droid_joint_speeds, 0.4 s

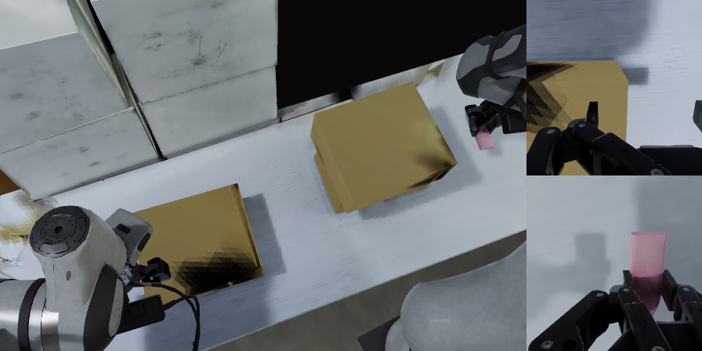R joints -33 11 -13 -139 4 149 -30, 334 -663 72, -1 0 -100, 32 95 0, 30. L joints -21 -13 -6 -163 -3 150 -14, 326 143 100, 0 0 -100, 16 99 0, 88. Camera 68 5 951, 39 -19 -90, -43 -90 0

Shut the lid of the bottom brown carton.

[-0.06, 0.34, 0.09, 0.04, 0.20, 0.30, -0.11, 1.00, 0.00, 0.00, 0.00, 0.00, 0.00, 0.00, 0.00, 0.00]
